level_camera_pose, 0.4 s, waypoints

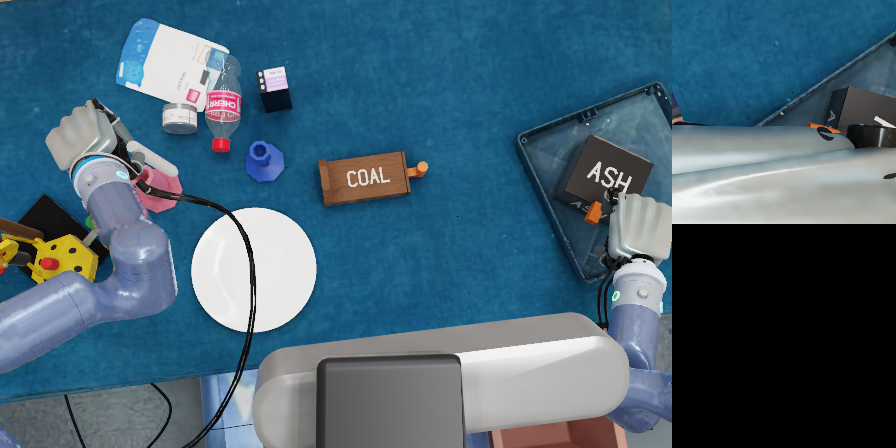R 402 985 151, -27 96 6, 20 0 98, 53, tips -36 75 134, -34 148 133, -28 83 92, -42 84 79, -72 97 92. L -278 875 249, 45 88 13, -60 19 78, 16, tips 16 84 122, 13 124 123, 15 85 84, 29 85 71, 58 99 87. Camera 1121, 0 99 16, 100 0 0
R601746288473596506520500598053t500500500i500500500m500500500r500500500l500500500 L430719312545588513440519578016t500500500i500500500m500500500r500500500l500500500

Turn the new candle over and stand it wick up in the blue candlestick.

R578734293435575509512499599053t500501500i500499500 L445715311579561509455548575000
